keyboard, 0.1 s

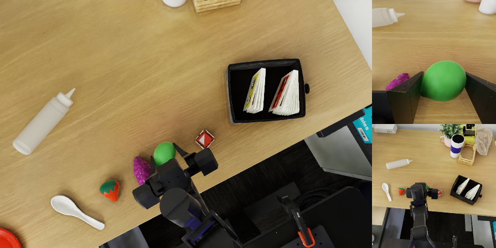R -50 801 -28, -41 58 71, 87 0 50, 49. Camera 858, 0 100 5, 100 0 0

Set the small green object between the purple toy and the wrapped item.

> d5 f8 x42
